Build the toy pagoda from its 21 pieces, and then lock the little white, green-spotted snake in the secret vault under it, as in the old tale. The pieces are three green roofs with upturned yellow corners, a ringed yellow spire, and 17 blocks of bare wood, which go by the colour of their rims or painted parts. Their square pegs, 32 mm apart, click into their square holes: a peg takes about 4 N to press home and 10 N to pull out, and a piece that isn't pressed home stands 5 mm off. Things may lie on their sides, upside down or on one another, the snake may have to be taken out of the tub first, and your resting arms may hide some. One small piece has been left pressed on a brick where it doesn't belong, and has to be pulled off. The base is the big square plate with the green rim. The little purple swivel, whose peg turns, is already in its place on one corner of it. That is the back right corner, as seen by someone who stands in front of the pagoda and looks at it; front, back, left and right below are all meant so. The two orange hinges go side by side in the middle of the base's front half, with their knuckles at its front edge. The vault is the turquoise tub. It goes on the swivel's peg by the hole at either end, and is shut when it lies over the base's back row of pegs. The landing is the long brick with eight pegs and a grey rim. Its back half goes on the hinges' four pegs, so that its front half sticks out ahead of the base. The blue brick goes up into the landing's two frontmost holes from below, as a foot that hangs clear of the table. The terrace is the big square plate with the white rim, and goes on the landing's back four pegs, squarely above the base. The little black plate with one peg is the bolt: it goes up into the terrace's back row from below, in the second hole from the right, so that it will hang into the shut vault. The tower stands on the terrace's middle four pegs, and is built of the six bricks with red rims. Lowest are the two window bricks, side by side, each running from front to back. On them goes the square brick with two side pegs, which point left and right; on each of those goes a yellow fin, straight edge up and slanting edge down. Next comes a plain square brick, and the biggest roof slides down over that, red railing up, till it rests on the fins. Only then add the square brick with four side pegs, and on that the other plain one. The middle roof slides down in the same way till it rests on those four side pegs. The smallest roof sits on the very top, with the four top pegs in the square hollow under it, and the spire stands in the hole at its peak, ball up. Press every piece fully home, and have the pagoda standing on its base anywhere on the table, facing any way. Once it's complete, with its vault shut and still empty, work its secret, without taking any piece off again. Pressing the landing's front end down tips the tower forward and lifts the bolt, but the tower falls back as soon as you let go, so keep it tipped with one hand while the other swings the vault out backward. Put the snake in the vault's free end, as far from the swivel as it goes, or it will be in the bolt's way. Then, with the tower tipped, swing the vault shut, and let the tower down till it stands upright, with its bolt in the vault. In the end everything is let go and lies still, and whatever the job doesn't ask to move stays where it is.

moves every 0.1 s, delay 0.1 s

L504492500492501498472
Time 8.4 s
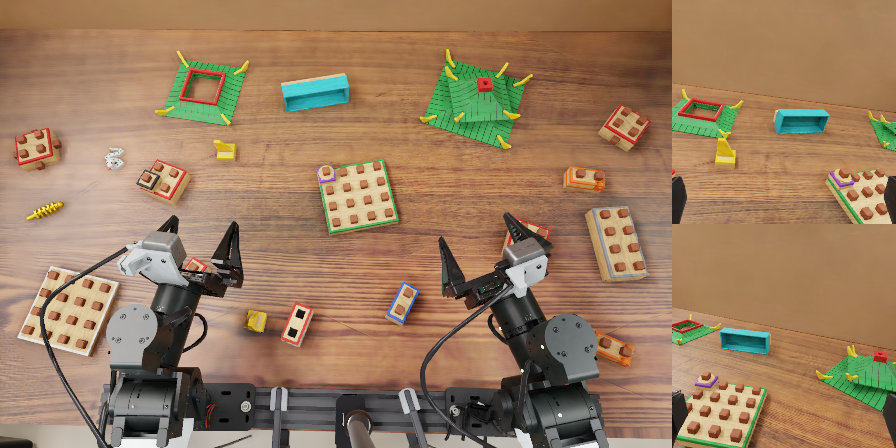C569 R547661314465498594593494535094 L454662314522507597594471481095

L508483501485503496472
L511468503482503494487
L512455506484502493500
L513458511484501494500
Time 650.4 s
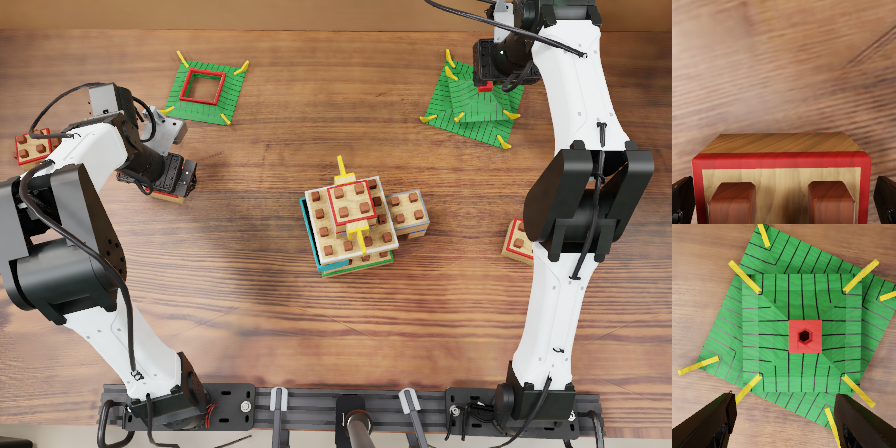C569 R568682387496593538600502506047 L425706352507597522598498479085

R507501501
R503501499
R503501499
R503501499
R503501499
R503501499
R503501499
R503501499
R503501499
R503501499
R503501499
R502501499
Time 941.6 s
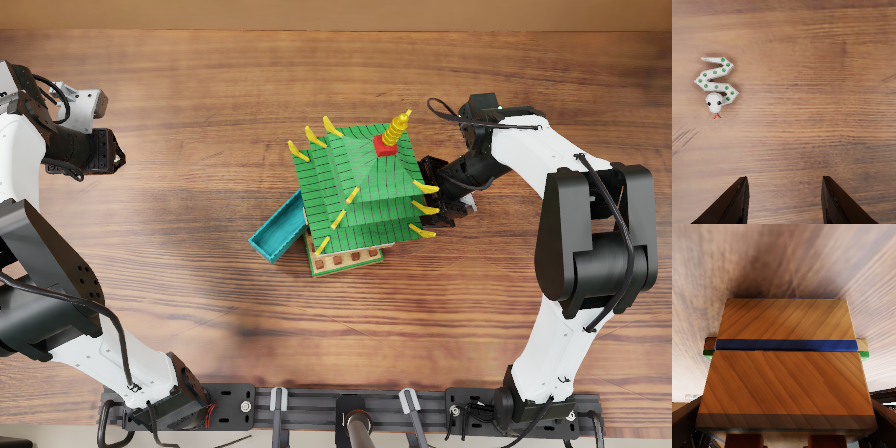C569 R524698328434574486524503403063 L407682351510594533599488504034

R503509496498500497490 L469503509501496507500
R504509495498500497490 L472503507501497506500
R504509495498500497490 L481500506502498505500
R503509495497500497490 L490503508502500503500
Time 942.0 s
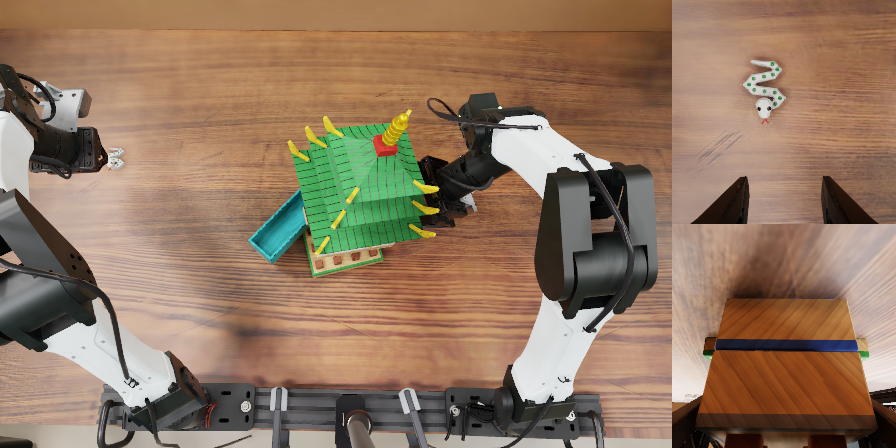C569 R524698328434574486524503403063 L398684352503595532599494508034

R503509495497500497490 L496505509
R504509496498500497490 L498508508
R503509496498500497490 L499508508
R503509495498500497490 L500508507
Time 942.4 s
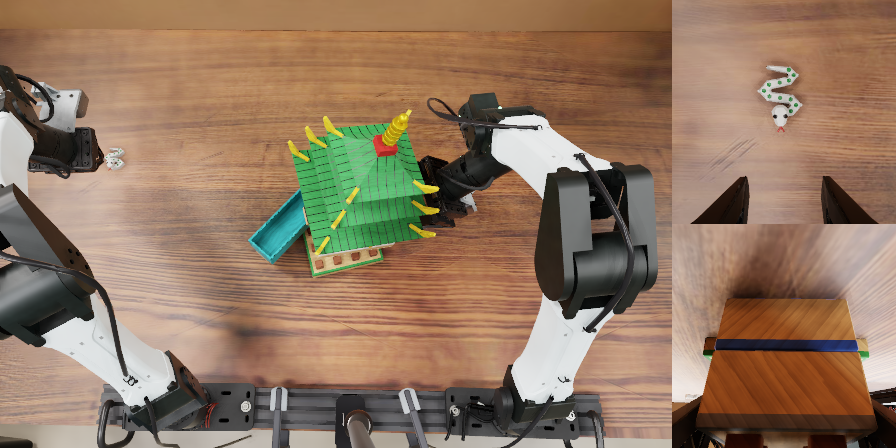C569 R524698328434574486524503403063 L396686354501594533600496509034

R503509496498500497490 L502509505
R504509495497500497490 L503510505
R504509495498500497490 L504510503
R503509496498500497490 L505510502
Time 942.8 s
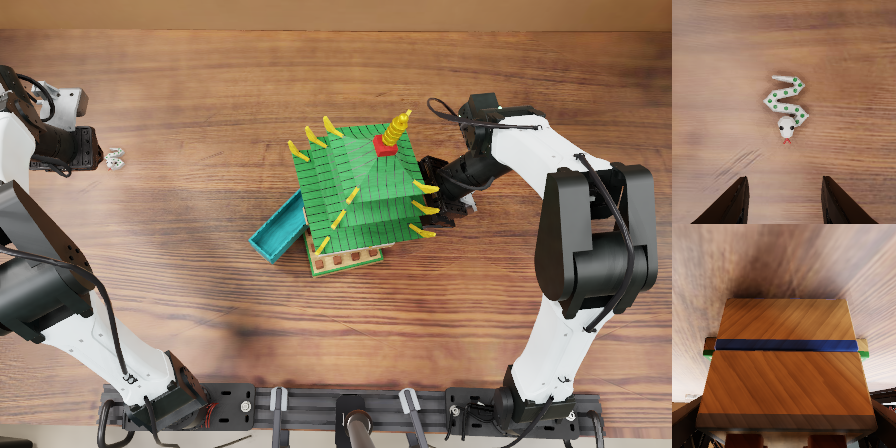C569 R524698328434574486524503403063 L395688355500594534600497509034

R503509495498500497490 L505508500
R504510495498500497490 L506508500
R503509495497500497490 L506507500
R503509495497500497490 L506507500
R503509496498500497490 L506508500
R503510496498500497490 L506507500
R503509495498500497490 L506507500
R504509495497500497490 L506507500
R504509495498500497490 L506507499
R503509496498500497490 L506507500
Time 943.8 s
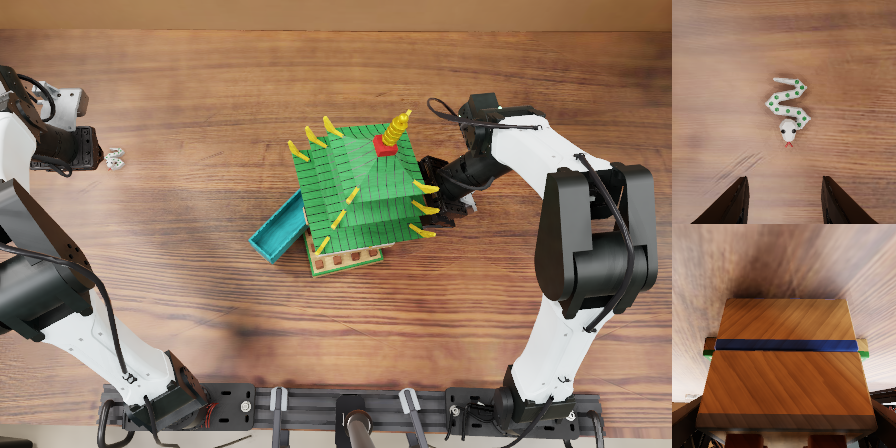C569 R524698328434574486524503403063 L394688356499594535600498509034

R503510495497500497490 L505508498
R504509495498500497490 L505508498
R503509495498500497490 L505507498
R503509495498500497490 L506507498
R503509495498500497490 L506507499
R504509495498500497490 L506507498
R504509495498500497490 L505507498
R503509495497500497490 L505507498
R503509495498500497490 L505507499
R504509496498500497490 L505507499
R504509495497500497490 L505507499
R503509495498500497490 L505506499
R503509496498500497490 L505506499
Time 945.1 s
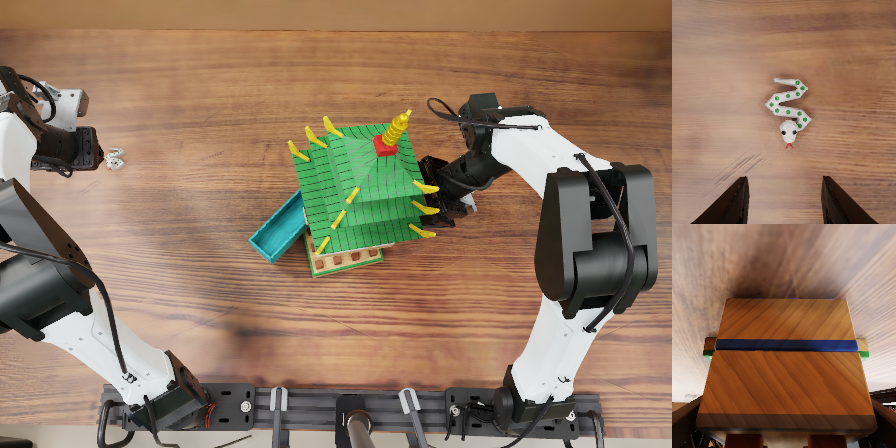C569 R524698328434574486524503403063 L394689356499594535600497509034

R504509495497500497490 L505505498
R503509495498500497490 L504503499
R503509496498500497490 L502501500
R504509495497500497490 L502500501
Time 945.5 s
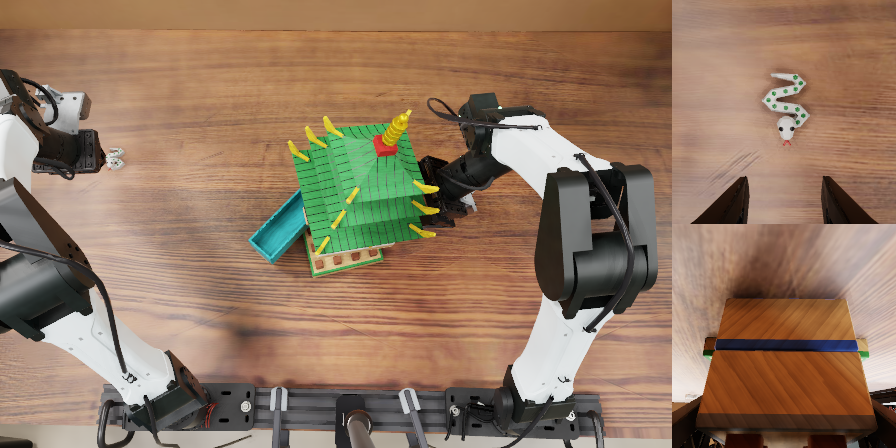C569 R524698328434574486524503403063 L395690355500594534600497509034

R504509495498500497490 L502500501
R503509496498500497490 L501508505
R503509495498500497490 L500517510
R504509495497500497490 L500524512
R504509495497500497490 L502524511
R503509496498500497490 L503519510
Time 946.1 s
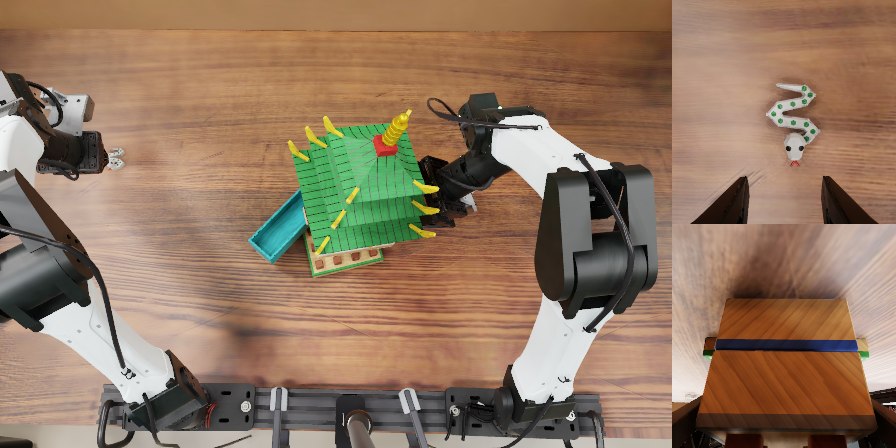C569 R524698328434574486524503403063 L393696358500594534600497509034

R503509496498500498490 L504509508
R503509495498500497490 L504507506
R503509495498500497490 L503507507
R504509495498500497490 L503508507
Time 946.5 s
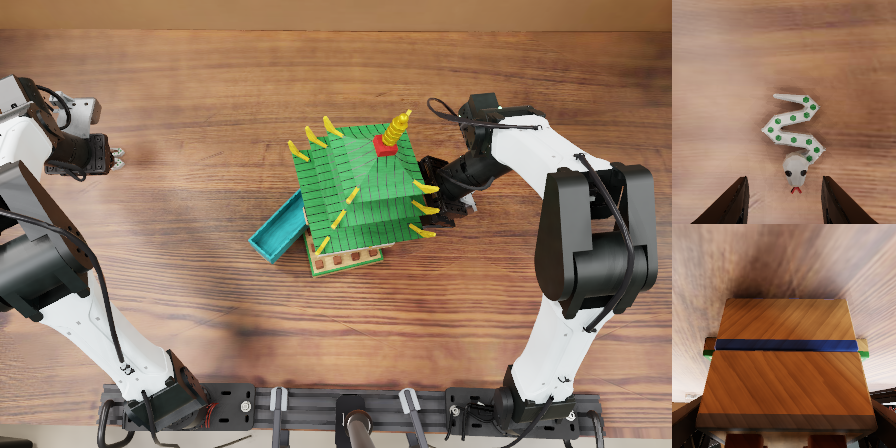C569 R524698328434574486524503403063 L393700360500594534600497508034

R504509495498500497490 L504509505
R503509495498500497490 L504505505
R503509495498500497490 L504505505
R503509495498500497490 L503506505
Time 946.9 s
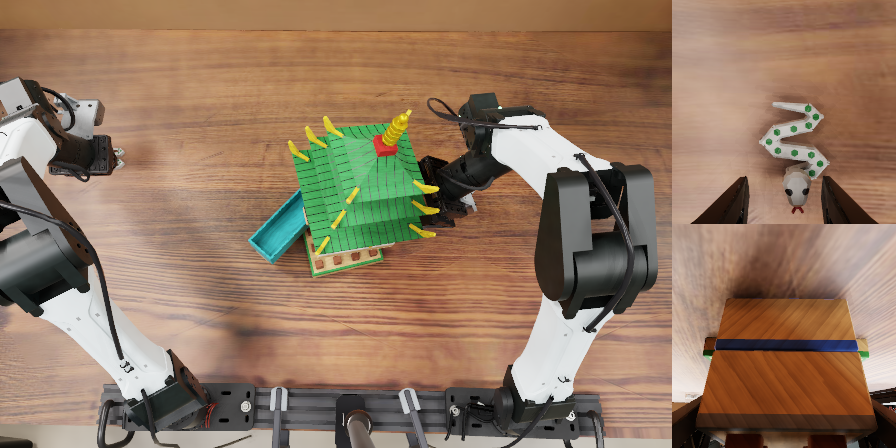C569 R524698328434574486524503403063 L393703361500594534600497507034

R504509495497500497490 L503508505
R503509495498500497490 L504506503
R503509496498500497490 L504502503
R504509495498500497490 L504499503
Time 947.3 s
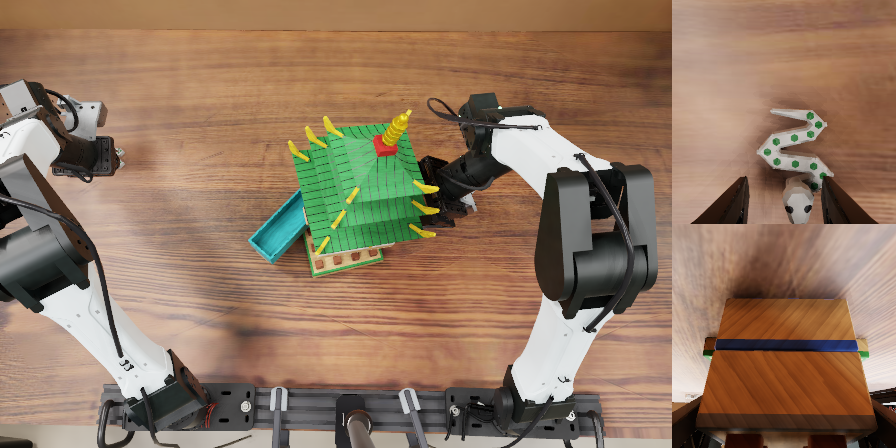C569 R524698328434574486524503403063 L394705361500594534600497507034

R504509495498500497490 L503499503
R503509495498500497490 L503499503
R503509495498500497490 L503499503
R504509495497500497490 L503499503
R504509495497500497490 L503499503
R503509496498500497490 L502499502
R503510496498500498490
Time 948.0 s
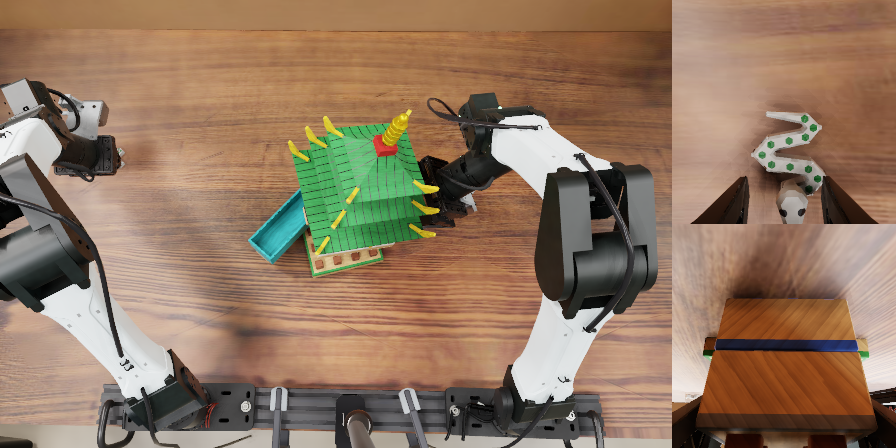C569 R524698328434574486524503403063 L394705362501594534600497508034

R504509495498500497490
R503509495498500497490
R503509495498500497490 L500499501501500501465
R504510495497500497490 L500499501501500501465
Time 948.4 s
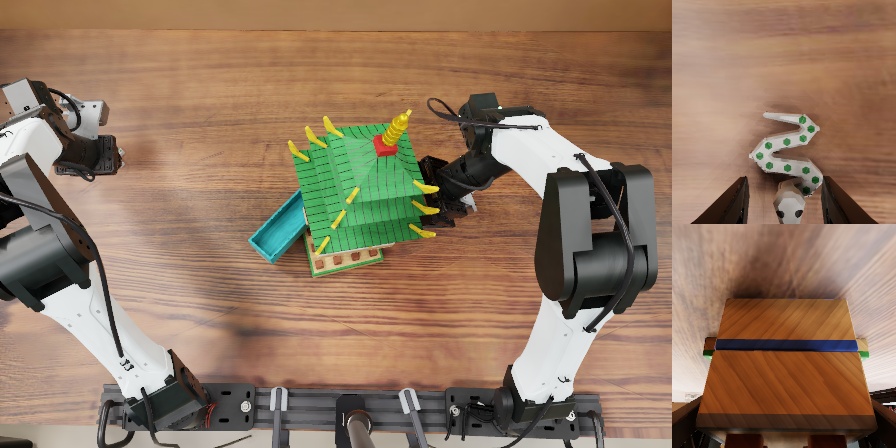C569 R524698328434574486524503403063 L394705362501594534600496508023

R504509495497500497490 L501500499500500500488
R503509495498500497490 L501501498499500500488
R503509496498500497490 L501501498499500500488
R503509495498500497490 L501500498
R503509495498500497490 L501500498
R503509495498500497490 L501500498
R504509495498500497490 L501500498
R504509495498500497490 L501500498
R503509495498500497490 L501500498
R503509495498500497490 L501500498
R503509495498500497490
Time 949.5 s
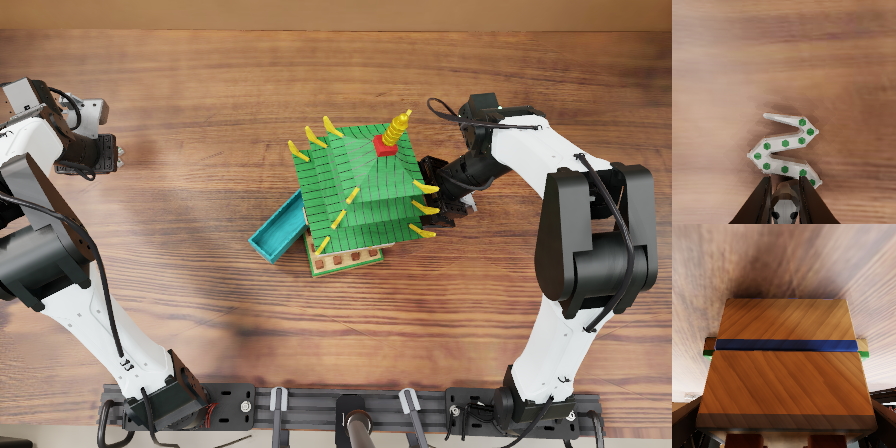C569 R524698328434574486524503403063 L394705363500594535600497508013

R504509495497500497490
R504509495497500497490 L500487499
R504509496498500497490 L500473499
R503510496498500497490 L510457501501503501490
R504509495498500497490 L519443506504506502490
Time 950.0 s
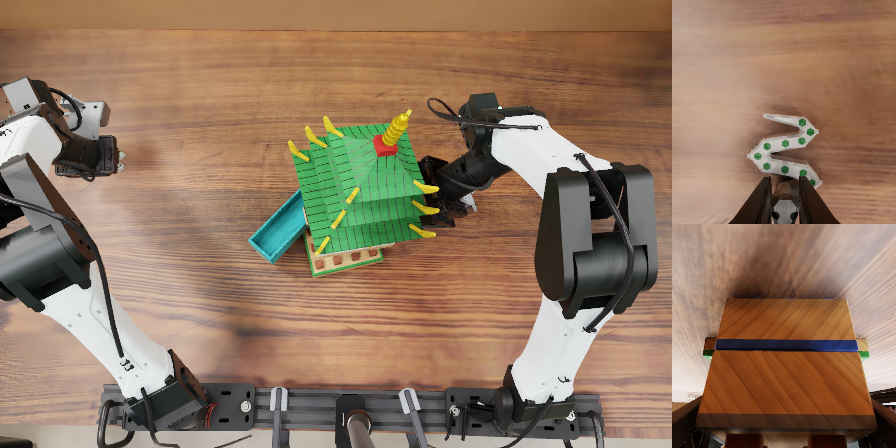C569 R524698328434574486524503403063 L396704360503596529600495508013

R503509495498500497490 L527441511508510504490
R503509495498500497490 L529443514511511505490
R504509495498500497490 L532453509510512504490
R504509495498500497490 L523469504507509502490
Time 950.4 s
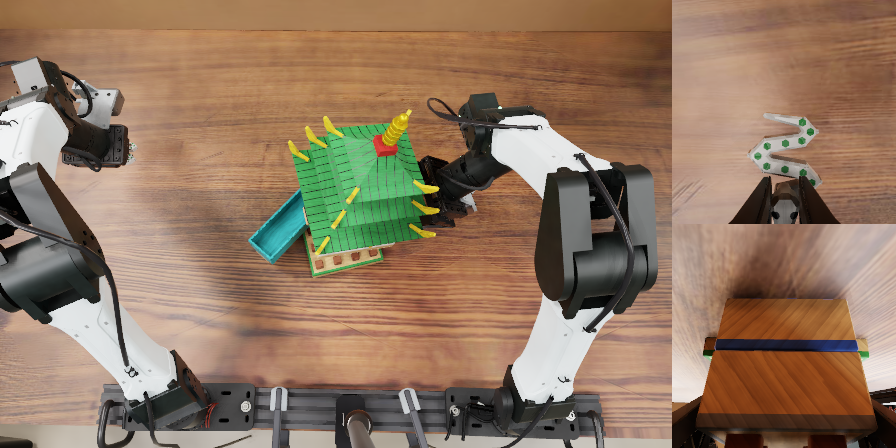C569 R524698328434574486524503403063 L406693359504595530600495500013

R503509495498500497490 L526477497504510501490
R503509495498500497490 L531479493503511500490
R504509495497500497490 L539475491504513501490
R503509495498500497490 L528475497506510501490
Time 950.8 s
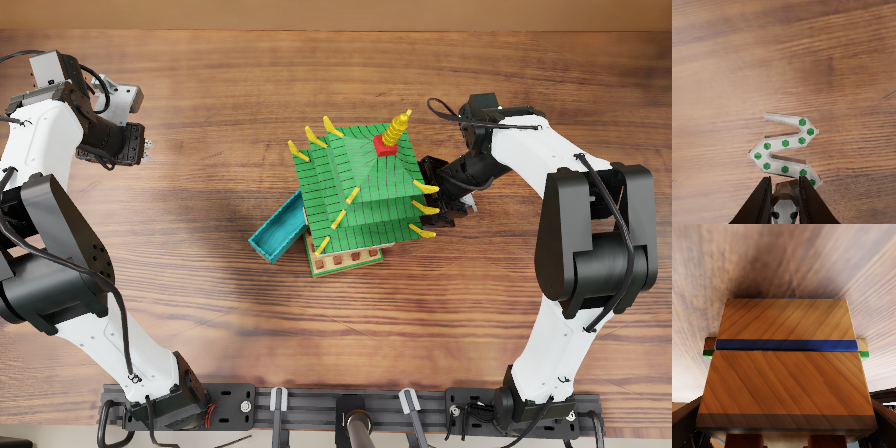C569 R524698328434574486524503403063 L416689357507596529599496491013

R503509496498500497490 L528475495506511500490
R503509495498500497490 L531478491504512500490
R504509495498500497490 L539478487504514499490
R503509495497500497490 L530478493505511499490
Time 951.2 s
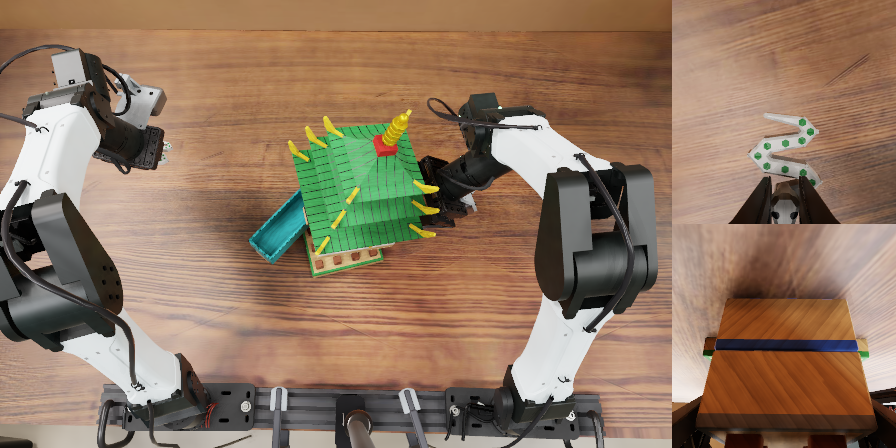C569 R524698328434574486524503403063 L425685353509595528598496481013

R503509495498500497490 L528479491506511499490
R504510495498500497490 L531480486505512499490
R504509495498500497490 L539480482504514499490
R503509495498500497490 L528480490505511499490
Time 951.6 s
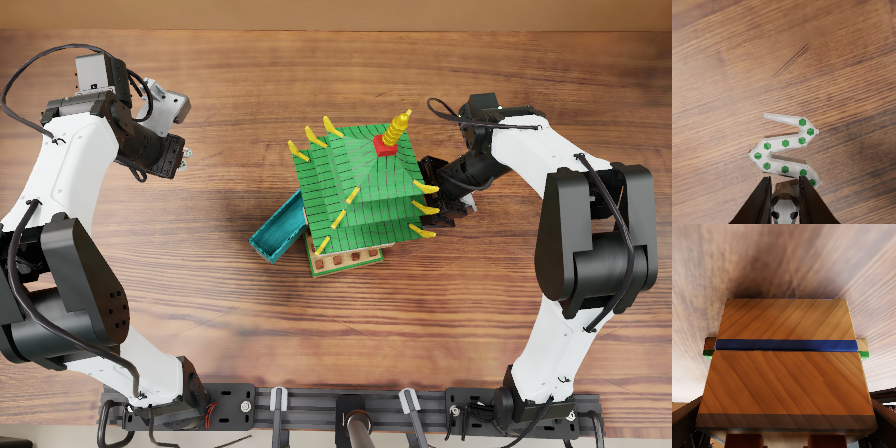C569 R524698328434574486524503403063 L435682348512595528596497471013

R504509495498500497490 L527482488505511499490
R503509495498500497490 L529484482504513498490
R503509495498500497490 L537484476504515498490
R504509495498500497490 L526483486505512498490
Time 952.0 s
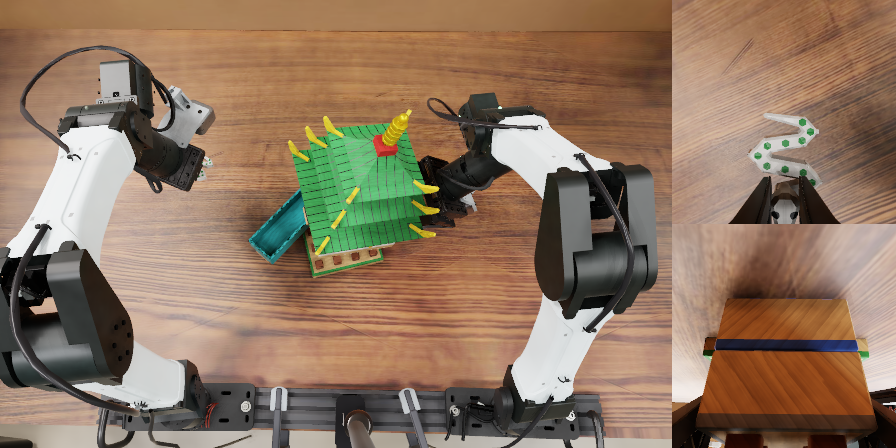C569 R524698328434574486524503403063 L444680342515595526592497460013

R504509495498500497490 L526485484505512498490
R503509495498500497490 L528487479504513498490
R503509495498500497490 L534487472504515498490
R503509495498500497490 L524486482505512498490
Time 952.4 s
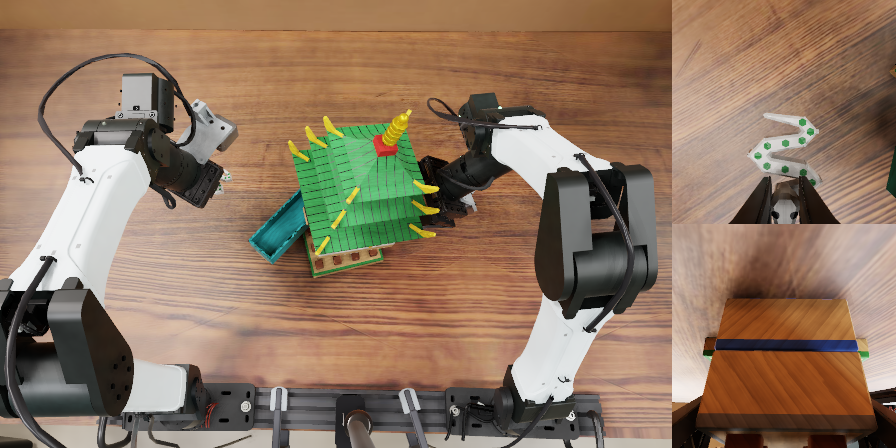C569 R524698328434574486524503403063 L452678334518595525587497450013

R504509495497500497490 L523488480504512497490
R503509495498500497490 L525491475503513497490
R503509496498500497490 L531491468503516497490
R504509495498500497490 L522489479504512497490
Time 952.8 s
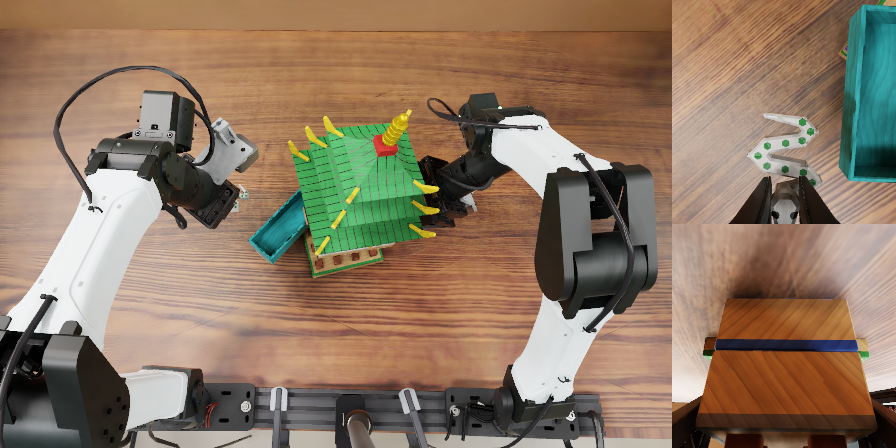C569 R524698328434574486524503403063 L459676325521595523580497440013

R503509495498500497490 L519494481504512497490
R503509495498500497490 L518500481503511498490
R503509495498500497490 L520501479502512497490
R504509495498500497490 L517498483503511497490
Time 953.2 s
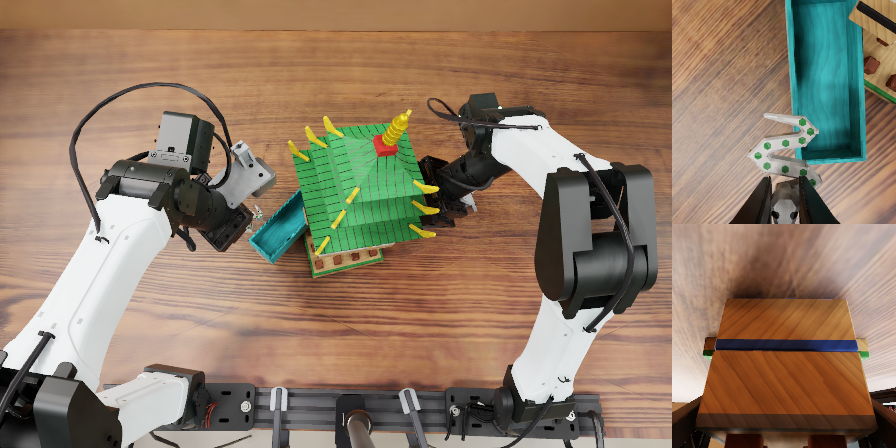C569 R524698328434574486524503403063 L465677317523595520573497432013

R503509495498500497490 L512496490504508497490
R503509495498500497490 L509500496504506497490
R504509495498500497490 L507502501504504497490
R504509495497500497490 L506504502503503497490
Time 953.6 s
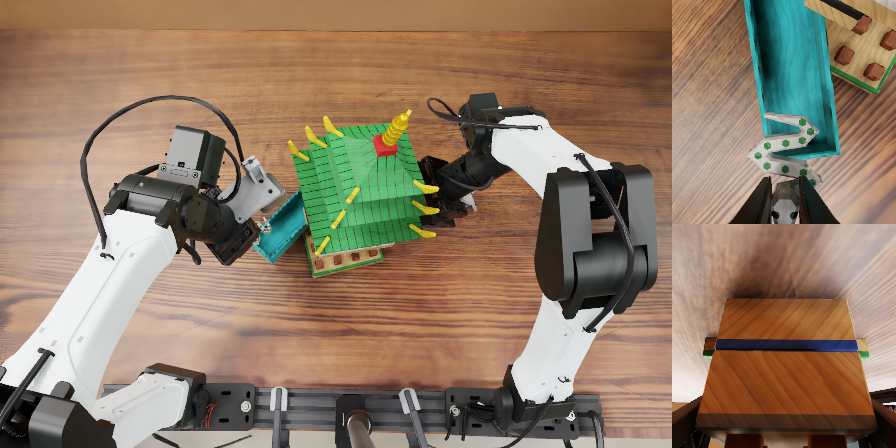C569 R524698328434574486524503403063 L467679313525595520569497428013

R503509495498500497490 L505504502503503497490
R503509496498500497490 L505504502502503497490
R504509495498500497490 L505504502502503497490
R503509495498500497490 L506505503502503497490
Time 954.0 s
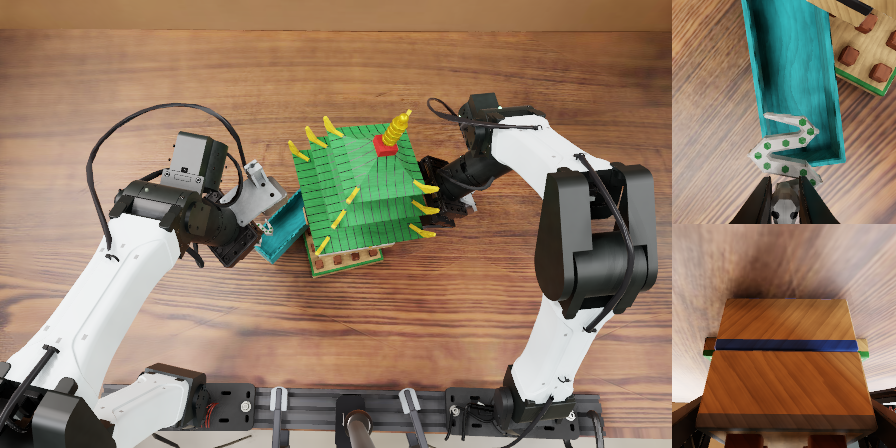C569 R524698328434574486524503403063 L467681314525595521569498428013

R504509495498500497490 L506504502501503497490
R504510495497500497490 L505502501501503497490
R503509495498500497490 L505499501501503497490
R503509496498500497490 L505498501501503497490
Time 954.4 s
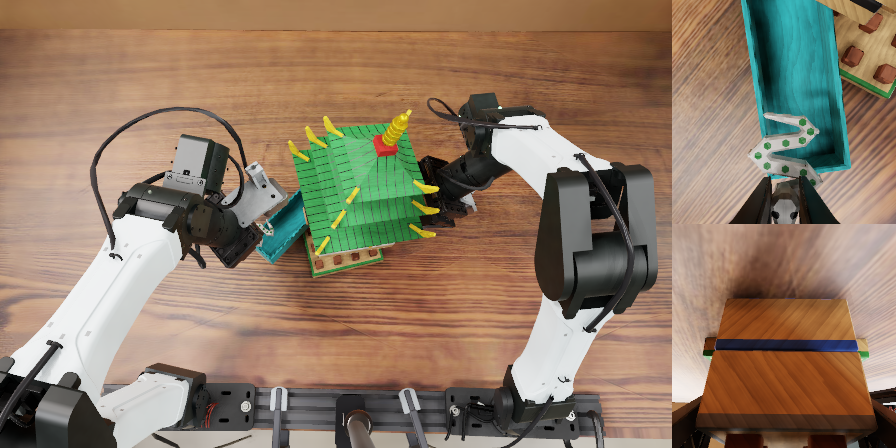C569 R524698328434574486524503403063 L467683314525595521569498428013

R504509495498500497490 L505498501501503497490
R503509495498500497490 L505498501501503497490
R503509495498500497490 L505498501501503497490
R504509495498500497490 L505498501501503497490
R504509495498500497490 L504498502501502498490
R503509495498500497490 L503498502
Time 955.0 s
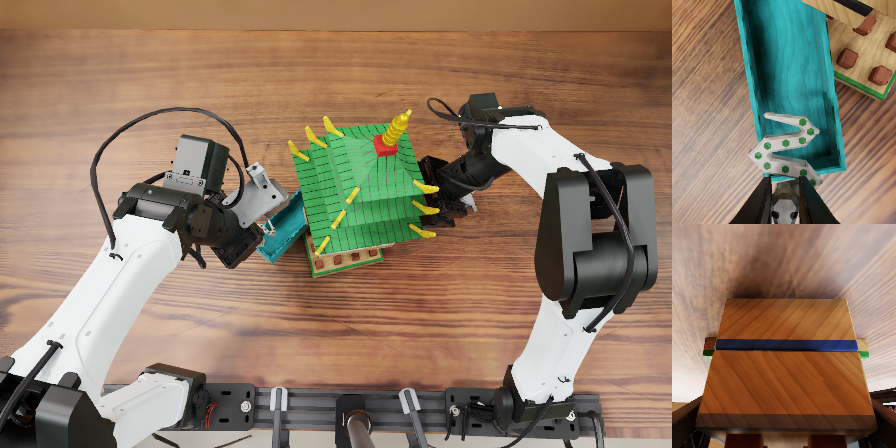C569 R524698328434574486524503403063 L468683314527594520568497427013

R503509495498500497490 L501498502
R504509495498500497490 L501498502
R504509495498500497490 L501498502
R503509495498500497490 L501498502
R504509495498500497490 L501498502
R503509495498500497490 L501498502
R503509495498500497490 L501498502
R503509495498500497490 L501498501
R504509495497500497490 L500498501
R504509496498500497490 L500498501
R503509496498500497490 L500498501
R503509496498500497490 L500498501
R503509495498500497490 L500498501
R504509495498500497490 L500499501
R504509495497500497490
R503509495498500497490
R503509496498500497490
R504509495498500497490
R504509495498500497490 L502501501501498498490
R503509495498500497490 L505503501500495496490
R503509495498500497490 L506506498499493494490
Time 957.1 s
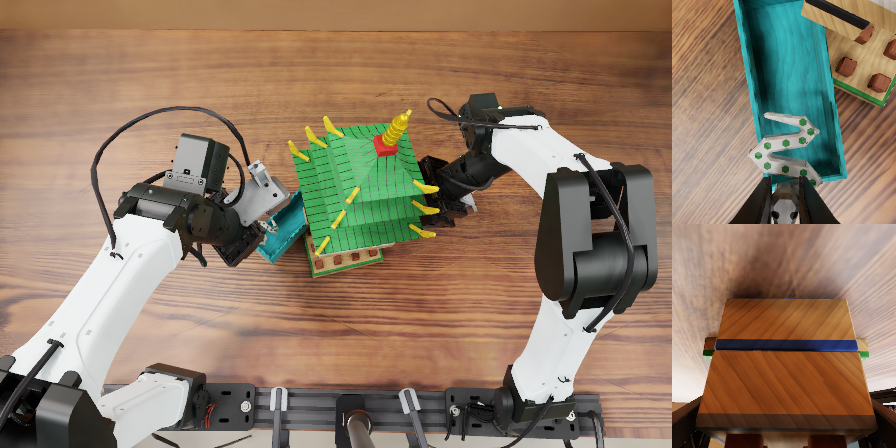C569 R524698328434574486524503403063 L469682315529593522567497426013

R503509495498500497490 L507509495497491494490
R503509495498500497490 L507508494497490493490
R504509495498500497490 L505505495497492494490
R504509495498500497490 L502503494497494496490
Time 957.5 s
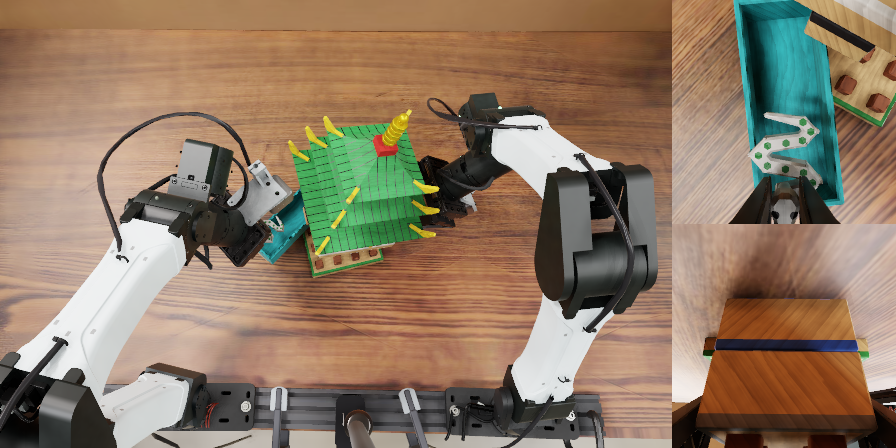C569 R524698328434574486524503403063 L471684316532592524571493430013

R503509495498500497490 L501501495498496498490
R503509495498500497490 L500501496499497499490
R504509495498500497490 L500501496499497499490
R504509495497500497490 L500501496
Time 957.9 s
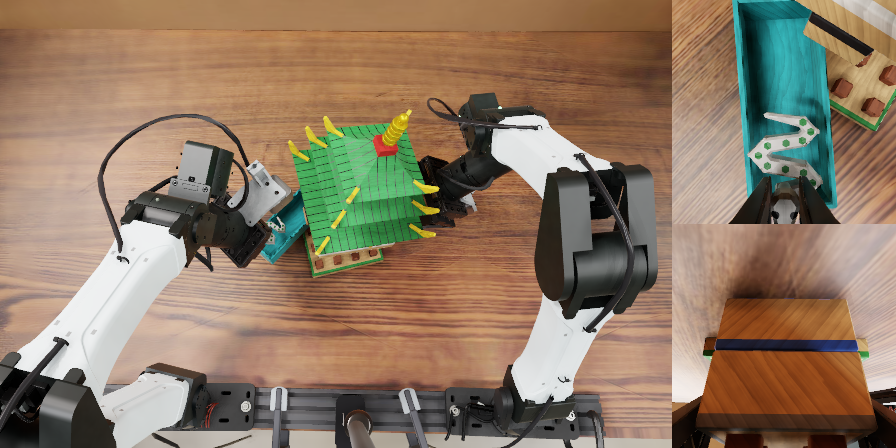C569 R524698328434574486524503403063 L472684315533591524573491432013

R503509495498500497490 L500501496
R503509496498500497490 L500501496
R503509495498500497490 L499501496
R503509495498500497490 L499501497
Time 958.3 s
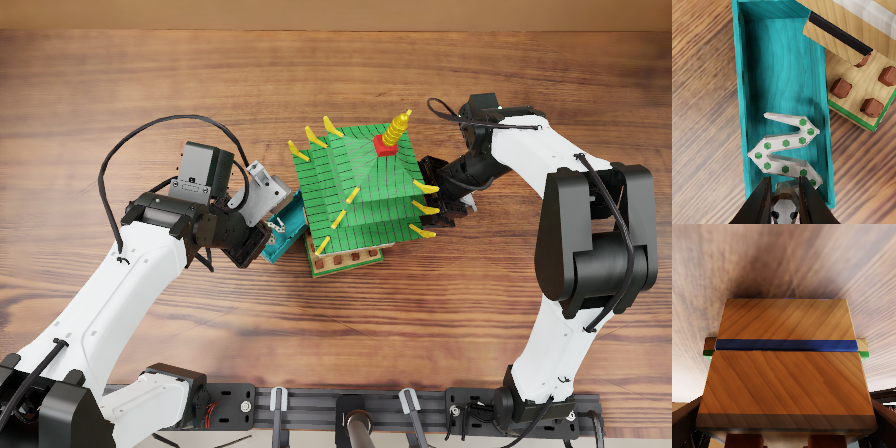C569 R524698328434574486524503403063 L472685315533591524574490433013

R503509495498500497490 L499501498
R504509495498500497490 L499501498
R504509495498500497490
R503509495498500497490
R503509495498500497490
R504509495498500497490 L500503500
R503509495498500497490 L500506501500498500490
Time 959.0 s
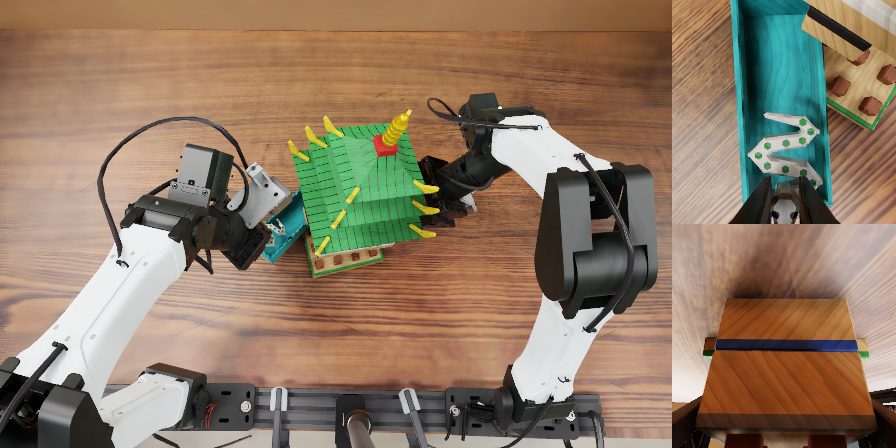C569 R524698328434574486524503403063 L472685315533591524574490434013

R503509495498500497490 L500507501
R504509495498500497490 L500508500
R503509495498500497490 L501509501
R503509495498500497490 L500510501
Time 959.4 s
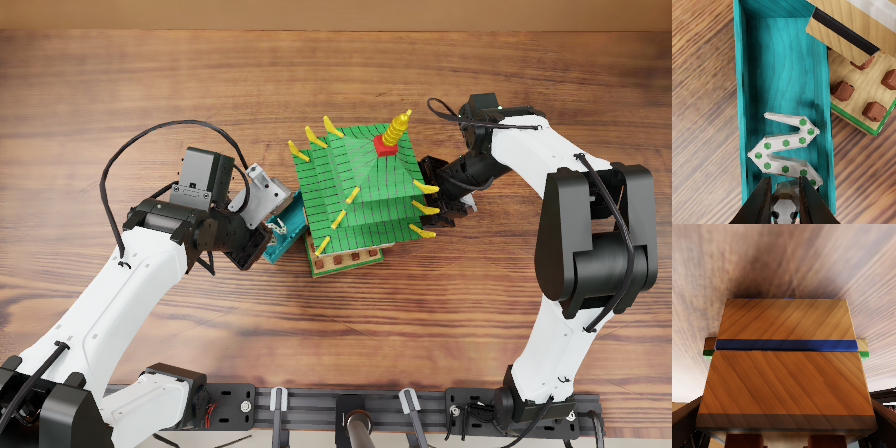C569 R524698328434574486524503403063 L472686315534591525575490434013

R503509495497500497490 L500512500497499502490
R503509495498500497490 L500514500497499502490
R504509496498500497490 L499512500497499502490
R504509495498500497490 L497512499497499502490
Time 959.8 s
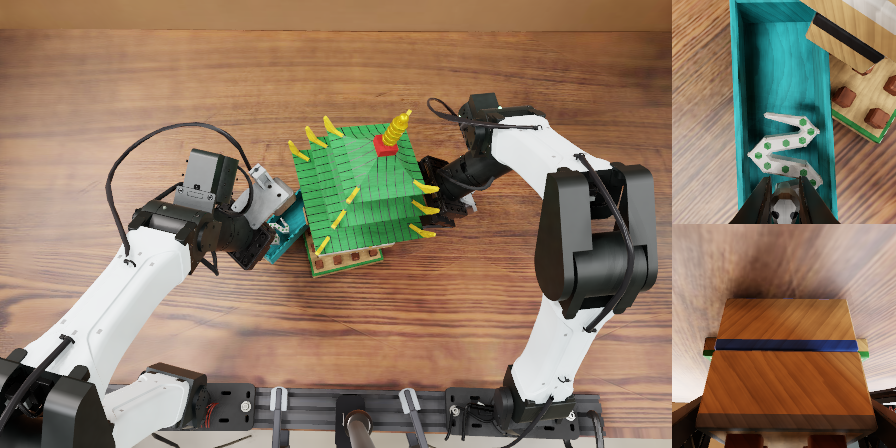C569 R524698328434574486524503403063 L473688316534590526575490434013

R503509495498500497490 L497513499498499502490
R503509495498500497490 L497513498498499502490
R504509495498500497490 L496512497497499502490
R503509495498500497490 L496509498497499502490
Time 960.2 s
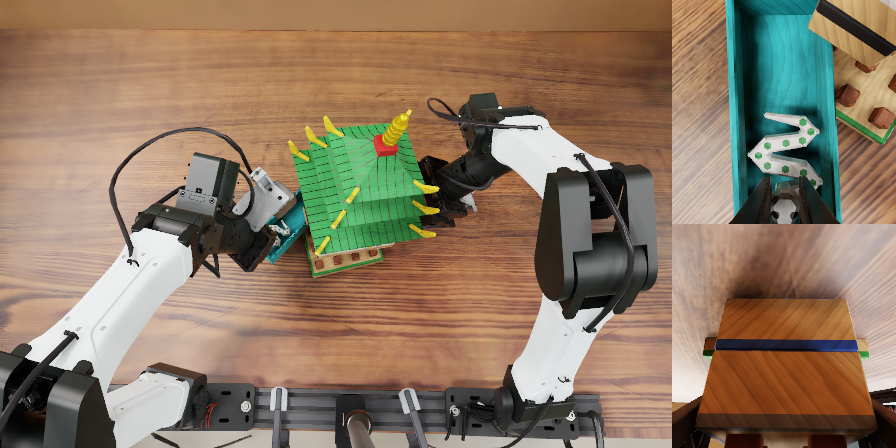C569 R524698328434574486524503403063 L473690316534590526575490435013

R503509495498500497490 L497507499498499502490
R504509495498500497490 L497506500498499502490
R503509495498500497490 L497506500498499502490
R503509495498500497490 L497506500498499502490
R504509495498500497490 L497506500498499502490
R504509495498500497490 L497506500498500502490
R504509495498500497490 L497505500
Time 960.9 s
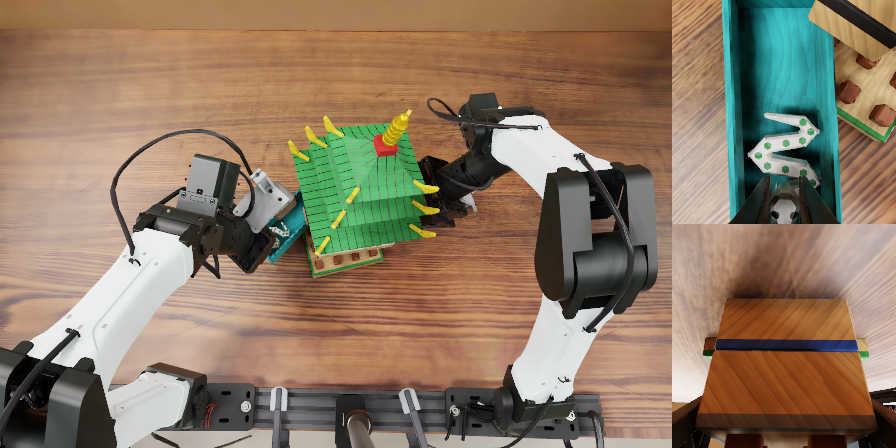C569 R524698328434574486524503403063 L473691315534591525575489435013

R503509495498500497490 L497503501
R503509495498500497490 L497502501
R503509495498500497490 L497502501
R504509495498500497490 L497502501
R503509495498500497490 L497501501
R503509495498500497490 L497501501
R504509495498500497490 L497501501
R504509495498500497490 L498501501
R504509495498500497490 L498501501
R504509495498500497490 L498501501
R503509495498500497490 L498501501
R503509495498500497490 L497501501
R503509495498500497490 L497501501
R504509495498500497490 L498501501
R504509495498500497490
R503509495498500497490 L498501501
R503509495498500497490 L498500501
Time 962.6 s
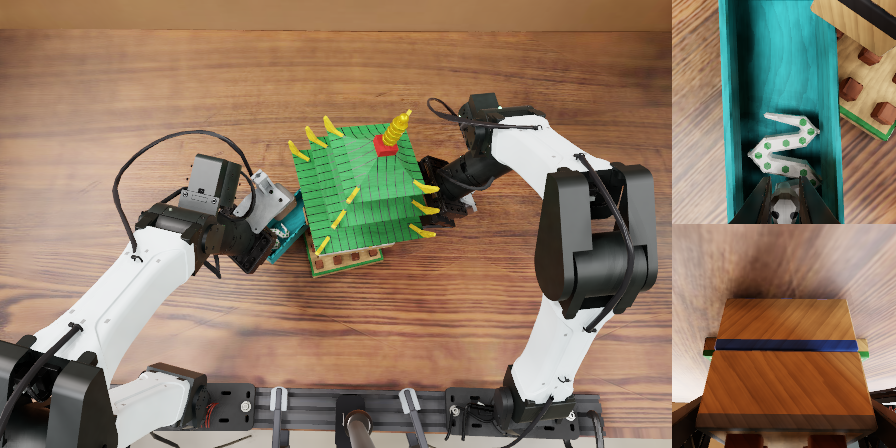C569 R524698328434574486524503403063 L473691315534591524575489435013

R503509495498500497490 L498501500500500501514
R503509495498500497490 L499500501500500501509
R504509495498500497490 L499500501500500501506
R504509495498500497490
R504509496498500497490
